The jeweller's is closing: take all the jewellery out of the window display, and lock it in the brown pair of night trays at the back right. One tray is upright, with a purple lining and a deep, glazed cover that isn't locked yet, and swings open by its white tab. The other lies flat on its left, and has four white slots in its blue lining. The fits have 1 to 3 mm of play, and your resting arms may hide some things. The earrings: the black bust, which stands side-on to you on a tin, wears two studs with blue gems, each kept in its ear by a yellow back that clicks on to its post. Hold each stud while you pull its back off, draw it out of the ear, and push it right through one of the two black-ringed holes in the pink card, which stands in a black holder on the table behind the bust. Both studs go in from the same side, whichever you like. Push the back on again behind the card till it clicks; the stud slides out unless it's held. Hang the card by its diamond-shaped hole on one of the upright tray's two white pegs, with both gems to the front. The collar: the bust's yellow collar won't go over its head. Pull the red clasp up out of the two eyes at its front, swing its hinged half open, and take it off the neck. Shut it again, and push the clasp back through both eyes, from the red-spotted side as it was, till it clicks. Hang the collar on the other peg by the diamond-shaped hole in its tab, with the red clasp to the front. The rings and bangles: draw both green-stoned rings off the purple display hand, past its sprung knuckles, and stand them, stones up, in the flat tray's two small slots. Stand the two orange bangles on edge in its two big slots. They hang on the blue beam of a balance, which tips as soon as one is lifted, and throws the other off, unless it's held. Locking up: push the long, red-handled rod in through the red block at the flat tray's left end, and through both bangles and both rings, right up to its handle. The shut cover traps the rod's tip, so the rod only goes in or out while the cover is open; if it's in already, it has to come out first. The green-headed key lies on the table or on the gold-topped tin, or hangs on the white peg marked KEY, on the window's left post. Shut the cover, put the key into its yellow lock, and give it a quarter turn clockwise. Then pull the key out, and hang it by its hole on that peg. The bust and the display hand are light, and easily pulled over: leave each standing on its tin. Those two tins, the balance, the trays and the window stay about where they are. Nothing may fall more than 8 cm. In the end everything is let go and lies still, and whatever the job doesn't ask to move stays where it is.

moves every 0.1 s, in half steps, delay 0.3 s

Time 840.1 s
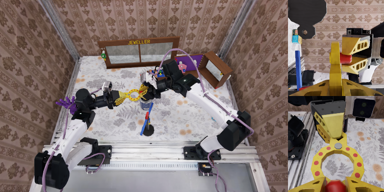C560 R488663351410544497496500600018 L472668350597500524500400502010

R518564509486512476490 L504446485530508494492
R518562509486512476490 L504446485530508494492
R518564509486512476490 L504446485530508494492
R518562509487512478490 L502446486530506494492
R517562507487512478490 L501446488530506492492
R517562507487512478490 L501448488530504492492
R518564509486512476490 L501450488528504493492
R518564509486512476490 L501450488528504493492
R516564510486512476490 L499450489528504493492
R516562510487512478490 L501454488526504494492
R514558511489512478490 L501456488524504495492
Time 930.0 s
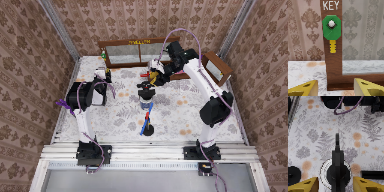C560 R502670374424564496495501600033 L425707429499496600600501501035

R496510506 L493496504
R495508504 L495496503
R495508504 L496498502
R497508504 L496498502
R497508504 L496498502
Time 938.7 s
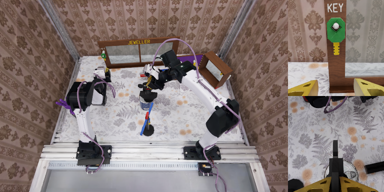C560 R497674370428568513522504598006 L424706430497495600600500503035

R490480534514558511494
R493480535514558511494
R493478535514560511494
R493476537514560511494
R495474536517560512494
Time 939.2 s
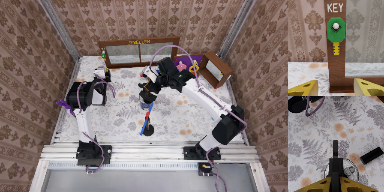C560 R496676370437570533549503587006 L424706430497495600600500503035

R499474534517562512494
R502474535517562512494
R503476534517562512494
R503476534517564512494
R503478534516564510494
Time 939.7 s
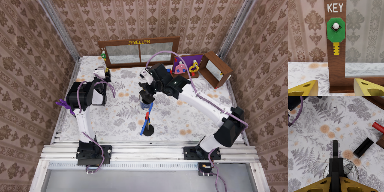C560 R494676369452571552574501568006 L424706430497495600600500503035

R501482533513564509494
R502486535512564507494
R502492532512564505494
R505496529513564503494
R509496527513556503494
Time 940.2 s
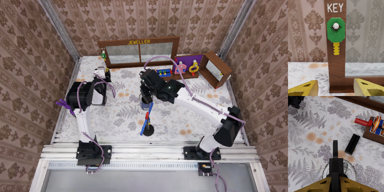C560 R494674369467569564589501545006 L424706430497495600600500503035

R511496526514546502494
R512496525514534502494
R509494522513524500494
R502492521513518500494
R497492521513514500494
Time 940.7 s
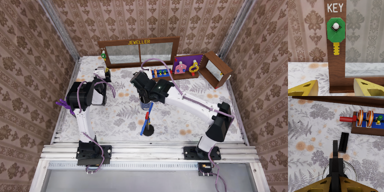C560 R494675370485569571598501520006 L424706430497495600600500503035

R495494522513512500494
R494496521513512498494
R494496521513510498494
R494496521513510498494
R494494521513510500494
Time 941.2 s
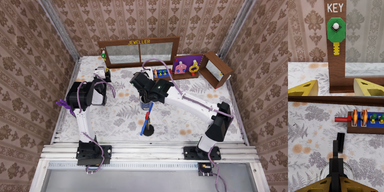C560 R496675370488569572599501516006 L424706430497495600600500503035

R494494521513510500494
R494496521513510498494
R494494521513510500494
R494494521513510500494
R494494521513510500494
R494494521513510498494
R494494521513510500494
R494494521513510500494
R495492518512508501494
R494492519512508501494
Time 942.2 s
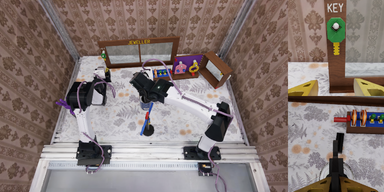C560 R496675371489569572599501515006 L424706430497495600600500503035

R494494519512508501494
R494494519512508501494
R494492519512508501494
R494492519512508501494
R494494519512508501494
R493492517512506501494
R493492517512506501494
R493492517512506501494
R493492517512506501494
R493492517512506501494
R495494516510506502494
R495494513507506501494
R497496508505504502494
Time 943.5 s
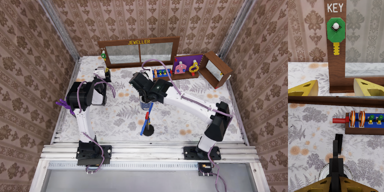C560 R495675371490567574599500513006 L424706430497495600600500503035

R498496505
R497494504
R499496503
R499496503
R499496503
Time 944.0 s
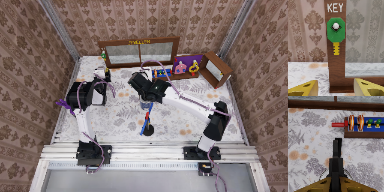C560 R495675373492565575599499512006 L424706430497495600600500503035

R499498503
R499500503
R499504503
R499510503
R501516502
R503520501
R504526500
R504526500
R504522500
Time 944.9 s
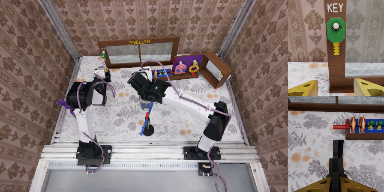C560 R494675373491564576599501512006 L424706430497495600600500503035

R504518500
R505514497
R505514497
R507514496
R507516496
